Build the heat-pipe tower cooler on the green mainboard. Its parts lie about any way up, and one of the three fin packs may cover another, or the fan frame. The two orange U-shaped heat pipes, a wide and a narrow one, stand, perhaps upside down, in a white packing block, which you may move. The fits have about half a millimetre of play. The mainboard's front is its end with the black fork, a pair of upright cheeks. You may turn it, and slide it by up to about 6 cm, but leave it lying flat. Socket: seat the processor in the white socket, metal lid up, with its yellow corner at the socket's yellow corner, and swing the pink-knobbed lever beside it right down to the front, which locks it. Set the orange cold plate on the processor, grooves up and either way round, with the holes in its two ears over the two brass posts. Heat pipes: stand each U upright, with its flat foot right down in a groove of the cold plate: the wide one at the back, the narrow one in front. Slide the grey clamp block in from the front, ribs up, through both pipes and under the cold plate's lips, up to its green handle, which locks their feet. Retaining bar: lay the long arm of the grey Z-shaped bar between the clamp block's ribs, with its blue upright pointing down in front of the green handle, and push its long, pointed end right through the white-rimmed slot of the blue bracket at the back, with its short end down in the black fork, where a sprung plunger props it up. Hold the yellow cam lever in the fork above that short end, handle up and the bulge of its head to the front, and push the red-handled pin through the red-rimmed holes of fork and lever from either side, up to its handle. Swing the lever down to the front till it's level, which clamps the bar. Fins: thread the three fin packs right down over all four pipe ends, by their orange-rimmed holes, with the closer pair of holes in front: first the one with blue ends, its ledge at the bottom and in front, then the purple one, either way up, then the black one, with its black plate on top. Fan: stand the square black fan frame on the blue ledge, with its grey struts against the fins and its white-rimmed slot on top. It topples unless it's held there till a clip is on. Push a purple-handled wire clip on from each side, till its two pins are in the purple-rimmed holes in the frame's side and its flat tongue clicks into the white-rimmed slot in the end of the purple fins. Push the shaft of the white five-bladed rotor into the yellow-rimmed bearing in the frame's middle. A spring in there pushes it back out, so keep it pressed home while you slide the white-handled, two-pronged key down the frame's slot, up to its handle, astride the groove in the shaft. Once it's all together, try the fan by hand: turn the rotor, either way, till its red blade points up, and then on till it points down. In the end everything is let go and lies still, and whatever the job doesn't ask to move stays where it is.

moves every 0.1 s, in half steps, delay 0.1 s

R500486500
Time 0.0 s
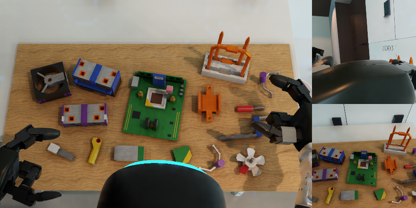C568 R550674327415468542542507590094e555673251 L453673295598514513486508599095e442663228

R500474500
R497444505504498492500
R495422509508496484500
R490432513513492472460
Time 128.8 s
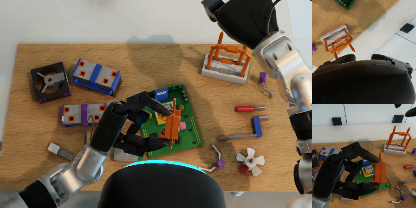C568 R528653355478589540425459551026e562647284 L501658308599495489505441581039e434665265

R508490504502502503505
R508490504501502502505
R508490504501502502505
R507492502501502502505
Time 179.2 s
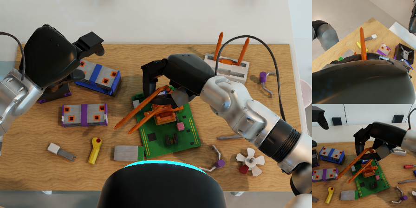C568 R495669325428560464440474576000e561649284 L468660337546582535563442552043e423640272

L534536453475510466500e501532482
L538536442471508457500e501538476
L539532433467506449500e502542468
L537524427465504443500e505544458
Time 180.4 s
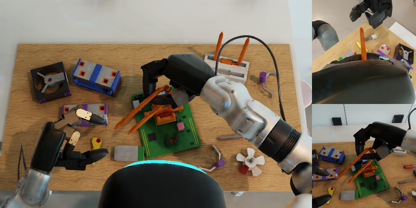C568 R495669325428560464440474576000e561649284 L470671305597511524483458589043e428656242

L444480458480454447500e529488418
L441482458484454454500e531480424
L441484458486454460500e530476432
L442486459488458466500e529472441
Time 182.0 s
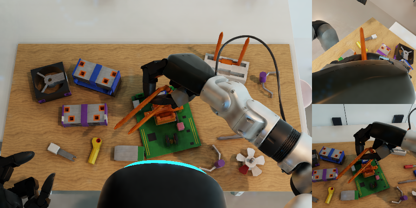C568 R495669325428560464440474576000e561649284 L447667291566481572426491566043e437648219

L505502496
hold
hold
hold
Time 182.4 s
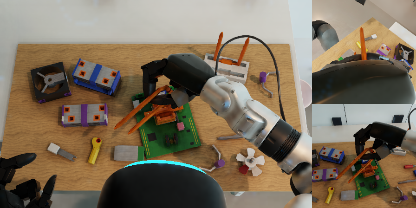C568 R495669325428560464440474576000e561649284 L448667291567481572426492567043e438649219

L529500510
L556500519
L570500523
L576500524
L580500526
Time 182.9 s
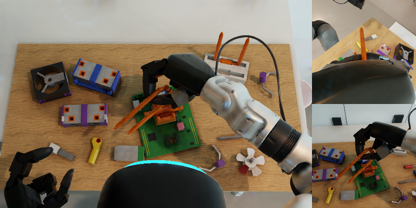C568 R495669325428560464440474576000e561649284 L458667295566480572425492566043e441654220

L576500524
L564500526
L554498526
L546496525
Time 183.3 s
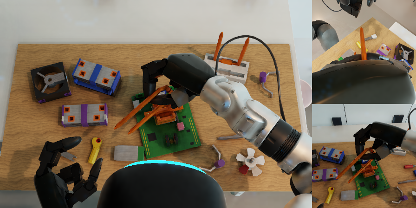C568 R495669325428560464440474576000e561649284 L468667299566481572425492566043e446660222

L536496520
L524498511
L514498504
L507498499
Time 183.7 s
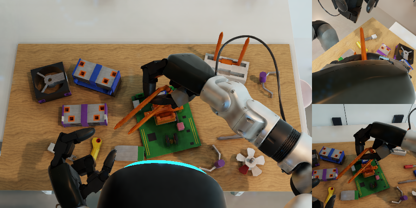C568 R495669325428560464440474576000e561649284 L473667302567482572426492566043e448664224

L506496501
L506496501
L506496501
L503496500
hold
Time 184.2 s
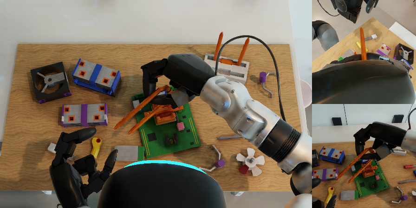C568 R495669325428560464440474576000e561649284 L474666302567482572426492567043e448664225

hold
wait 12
L501492502510508510496
L501484502521516519500
L500478500528522526500
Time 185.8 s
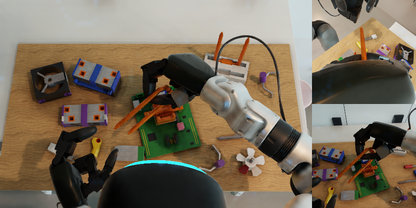C568 R495669325428560464440474576000e561649284 L474665303571481568429486569043e447664226

L498476501530522528500
L498476501530522528500
L497476502529520530500
L496476501531520529500
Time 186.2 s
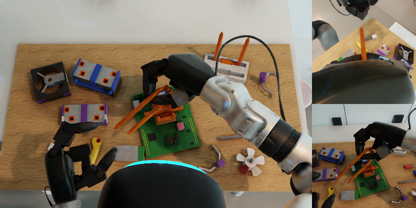C568 R495669325428560464440474576000e561649284 L474661303582483554444464574043e441663230

L496476501531520529500
L497476502530520528500
L497476502530520528500
L495476504531520529500
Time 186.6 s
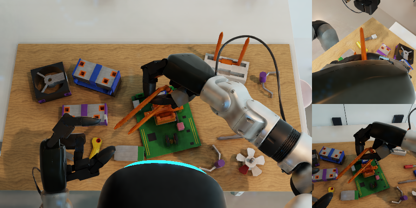C568 R495669325428560464440474576000e561649284 L475656303591488539462443573043e436662235

L494476502531520529500
L494476502531520529500
L494478505530520528500
L494478505531520529500
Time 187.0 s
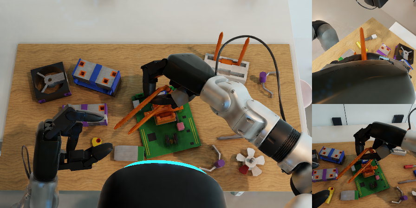C568 R495669325428560464440474576000e561649284 L475652303597497526480428566043e431661240

L492480506530520528500
L492480506530520528500
L492480506530518528500
L492482506532518528500
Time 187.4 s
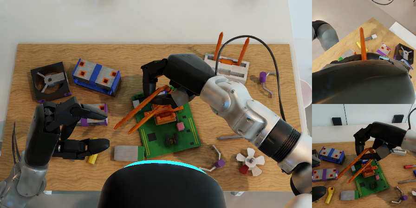C568 R495669325428560464440474576000e561649284 L476649303599510512502416554043e428658247

L493482508532518528500
L492484509531518526500
L492484509530518528500
L492486509531518526500
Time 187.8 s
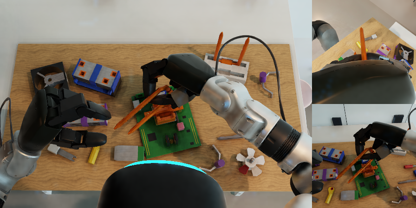C568 R495669325428560464440474576000e561649284 L476646304596527500525409534043e425655256

L492486509531518526500
L492488509528518526500
L492490509530518528500
L493490511531520526500
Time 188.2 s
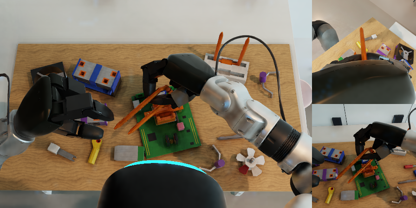C568 R495669325428560464440474576000e561649284 L477645304590543493543411513043e425652265

L493490511530520525500
L493492511530518525500
L493492511528518526500
L493492511530518525500
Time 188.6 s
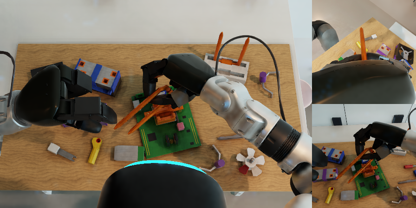C568 R495669325428560464440474576000e561649284 L477644304582557490556417493043e425649272

L493492511530518525500
L493494511530518525500
L494492512530518525500
L496492514530518522500
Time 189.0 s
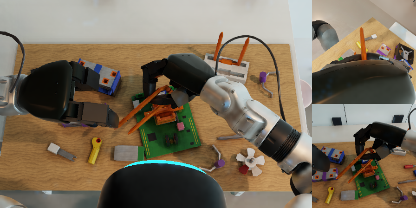C568 R495669325428560464440474576000e561649284 L478644305567573491568434468043e428643280

L497492512530518522500
L499492511530518522500
L497490512530520522500
L497496515530520525500
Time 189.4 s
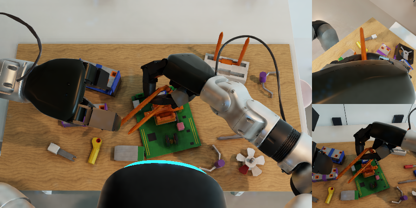C568 R495669325428560464440474576000e561649284 L478643306555583497570452447043e429636286

L498502514527518527500
L501496514527518524500
L501492514529518523500
L505494519530518522500
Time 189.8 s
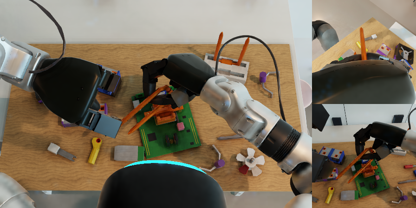C568 R495669325428560464440474576000e561649284 L478644307539592504568474432043e432627289

L509494521530520522500
L512520524527518517500
L511548527524512514500
L510538522518506506500
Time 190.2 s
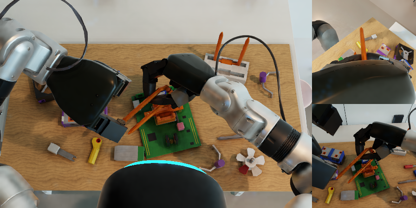C568 R495669325428560464440474576000e561649284 L479651309527596512562493422043e435624292

L513530520513502500500e500498500
L515528519509500495500e499496498
L515532516505498493500
L515524516504498492500
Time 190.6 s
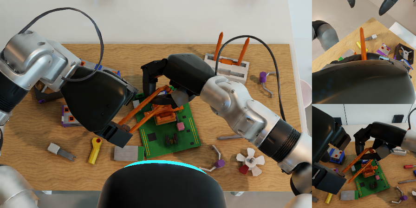C568 R495669325428560464440474576000e561649284 L480658311524596515560498420043e435626292

L512516516505498493500
L511508517508498494500
L511500517508496494500
L511496517506496495500
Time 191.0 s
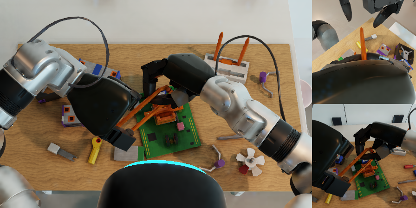C568 R495669325428560464440474576000e561649284 L482664311525596515560497420043e435629293

L511496517506496495500
L510496515505498493500
L508498517505496493500
L509496518505496493500
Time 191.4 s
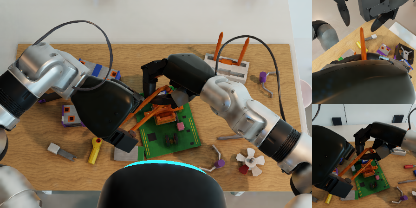C568 R495669325428560464440474576000e561649284 L482666311525596515559497419043e435630293

L509492518505496493500e502490503
L508486517506496495500e502486503
L507482512505496493500
L507482512505496493500
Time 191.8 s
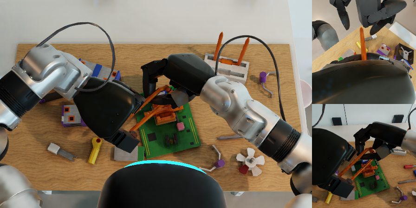C568 R495669325428560464440474576000e561649284 L483668311525596515559497419043e436630293

L507480515505496493500
L507480515505496493500
L506484511503498495500
L505488506
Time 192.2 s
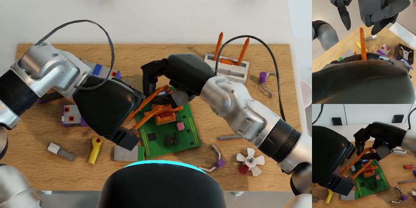C568 R495669325428560464440474576000e561649284 L483667313526595516560497420043e436630293

L504492505
L501496502
hold
hold
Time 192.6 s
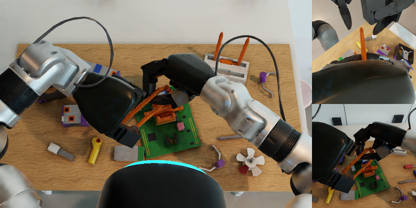C568 R495669325428560464440474576000e561649284 L484666313527595517560497420043e436629293

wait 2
L501506502
L501510502
L502514503
L502518503
L502520503
L501520502
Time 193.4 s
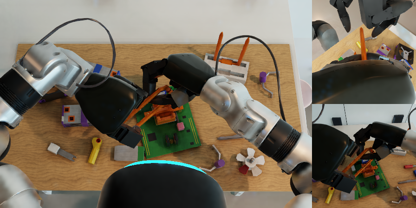C568 R495669325428560464440474576000e561649284 L484667314528595517560497420043e436630294

L498514501501500502460
L498510501501500502460
L498506501501500502473
L497506500498498501490
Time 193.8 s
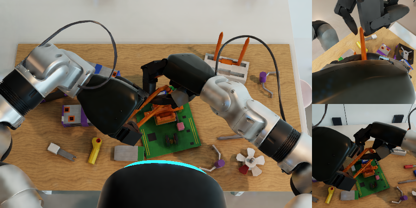C568 R495669325428560464440474576000e561649284 L485669314528594518560497420010e437631294

L497506500
L499506498
L499506498
L499504498
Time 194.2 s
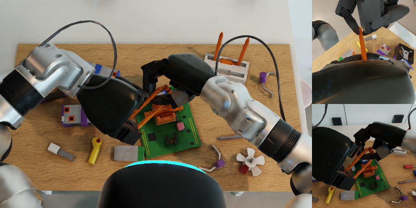C568 R495669325429560464440474576000e561649284 L485669314528594518560497420006e437631294

L499504498
L499504498
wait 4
L499500498500500500515
L499500498500500500515
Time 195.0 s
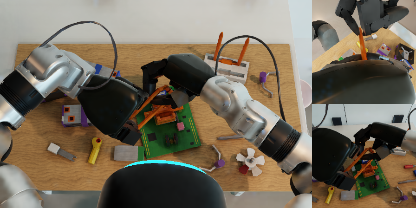C568 R495670325429560464440474576000e561649284 L485669314528594518560497420006e437632294

L499500498500500500511
L502494503502500499507
L502494503503500498506
L502494503502500499505
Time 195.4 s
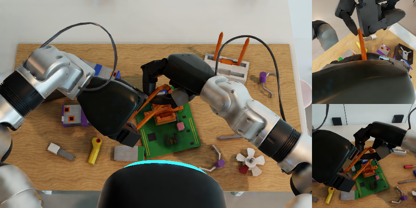C568 R495669325428560465440474576000e561649284 L484670314526595516561497420010e437632294

L502494503
L502500503
L503504500
L503504500502502499487
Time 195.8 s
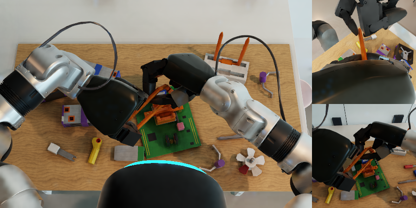C568 R495669325428560465440474576000e561649284 L484670314527595517560497420011e437631294

L501504502500500500487
L501504502500500500495
hold
hold
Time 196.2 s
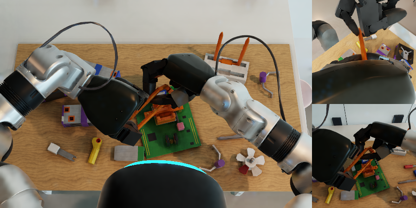C568 R495669325428560465440474576000e561649284 L485670314527595517560497420007e437632294

hold
hold
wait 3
R499498498501500502540
R499498498501500502540
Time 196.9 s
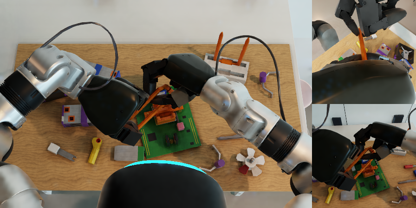C568 R495669325428560465440474576004e561649284 L485670314527595517560497420007e437632294

R500500500500500500536
R503502500499502498526
R503502500499502498517
R501502502500502500512
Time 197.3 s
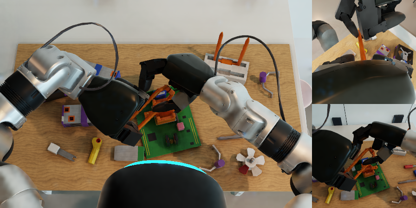C568 R494669325428560465440473576033e561649284 L485670314527595517560497420007e437632294

R501502502500500500509
R501502502500500500507
R501502502500500500506
R500502500500500500505
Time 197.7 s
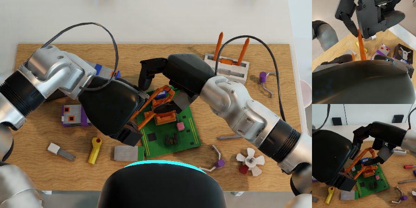C568 R494669325428560465441473576037e561649284 L485670314527595517560497420007e437632294

R500500500500500500505
R507496502500500500505
R511490504500500500505
R520482509500500500505
R524478511500500500505
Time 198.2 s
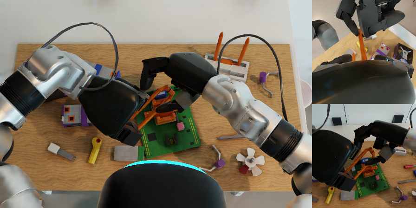C568 R496669325429561465440473576037e561649284 L485670314527595517560497420007e437632294

R527472514
R527472514
R527472514
R527470514
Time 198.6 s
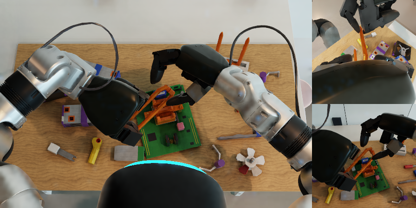C568 R501665328429561465440474576038e563646284 L485670314527595517560497420007e437632294

R516478510
R507486505
R501492502
R500494500
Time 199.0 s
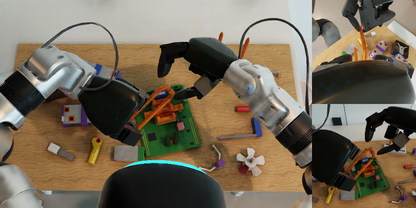C568 R503663329429561465440474576038e564645284 L485670314527595517560497420007e437632294

R501494502
R501494502
R500496500
hold
hold
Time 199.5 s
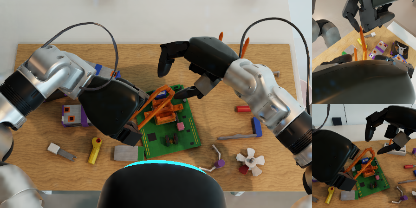C568 R503662329428561465440473576038e564644284 L485670314527595517560497420007e437632294

hold
R509492505
R517484509
R532478523511502491500
R542476533522504485500
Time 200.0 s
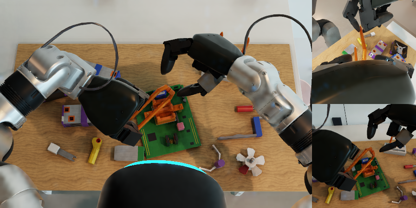C568 R505660330429561466440473576038e565643284 L485670314527595517560497420007e437632294

R543480538529504479500
R539486536533504477500
R532490533534504475500
R532494533534506475500
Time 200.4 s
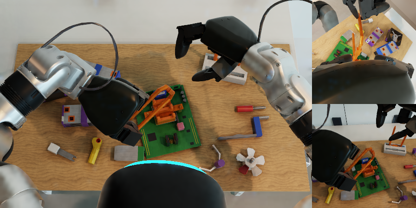C568 R512656336435573479439467572038e566640284 L485670314527595517560497420007e437632294

R532496533533506474500
R533496535534506473500
R532496536536506474500
R532496536536506474500
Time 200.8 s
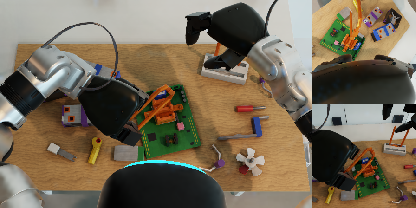C568 R517654342446584497436462566038e567638284 L485670314527595517560497420007e437632294

R532496533533506474500
R533496535533506474500
R532496533533506474500
R529496530530504476500
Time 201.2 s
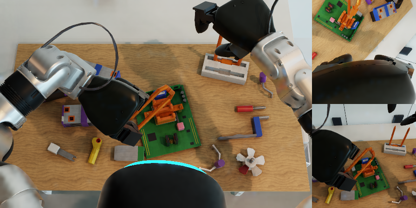C568 R523653348461590519431458559038e567636284 L485670314527595517560497420007e437632294

R523496523523504481500
R521498519519504485500
R518498516516504488500
R518498516516504488500
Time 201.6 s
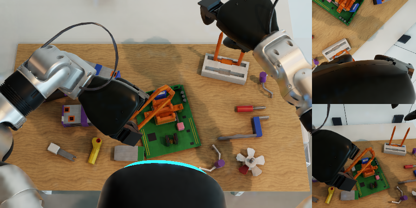C568 R525652351468590529429457555038e567636284 L485670314527595517560497420007e437632294

R515498516514504489500
R515500516514502489500
R514500514513502490500
R513500513511502491500
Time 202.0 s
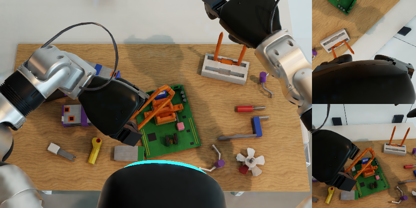C568 R528652354474589538427456552038e567636284 L485670314527595517560497420007e437632294

R508500507507502492500
R504502505
R502502503
hold
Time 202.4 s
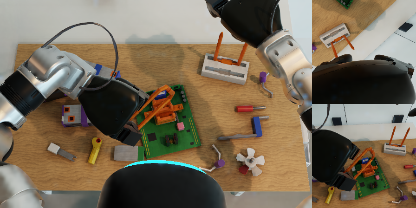C568 R529651355477588541426457551038e567636284 L485670314527595517560497420007e437632294

hold
hold
hold
hold
hold
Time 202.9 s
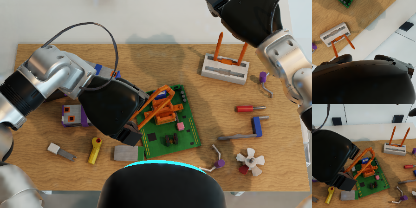C568 R529652355478588541426457551038e567636284 L485670314527595517560497420007e437632294

L500500503489492493498
L501500507477484487498
L503500507468478482498
L505500506465476482498
L503500507465474482498
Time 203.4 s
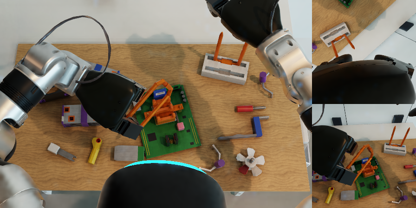C568 R529652355478588541426458551038e567636284 L485670316533594507568481430007e438634295

L503500507465476482498
L506500508465476482498
L505500506465476482498
L505500506465476482498
